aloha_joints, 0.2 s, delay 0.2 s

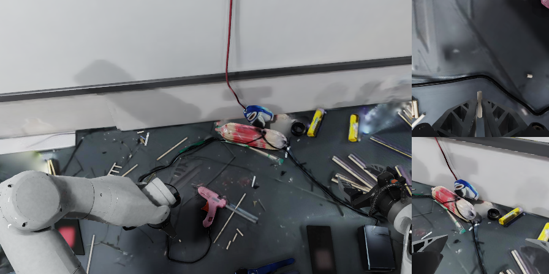R joints -128 -43 152 -122 35 51 52, 363 -404 269, 77 30 -57, 40 -92 5, 79. L joints 145 64 -120 -123 -131 34 21, 289 129 63, 0 0 -100, -77 -64 0, 3. Camera 61 19 1187, 42 -3 -91, -3 -100 2
[2.536, 1.118, -2.092, -2.142, -2.278, 0.601, 0.363, 0.03, -2.231, -0.753, 2.648, -2.131, 0.606, 0.890, 0.902, 1.00]

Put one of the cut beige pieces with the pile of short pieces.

[2.591, 0.960, -1.954, -2.012, -2.046, 0.614, 0.229, 0.00, -2.231, -0.753, 2.648, -2.131, 0.606, 0.890, 0.902, 1.00]
